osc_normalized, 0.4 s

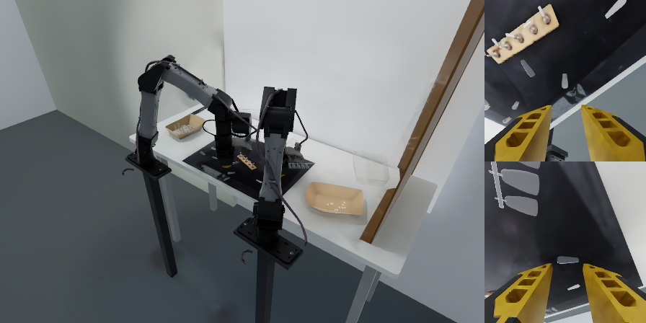R 284 -136 24, -3 -1 -100, -56 -83 2, 41. L 169 22 60, 3 0 -100, -67 -74 -2, 39. Camera -539 -682 777, 61 54 -58, 66 -75 -1

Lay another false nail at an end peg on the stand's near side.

[0.012, -0.005, -0.040, -0.001, -0.003, 0.014, 0.11, 0.000, -0.002, -0.002, -0.003, -0.005, 0.001, 0.16]
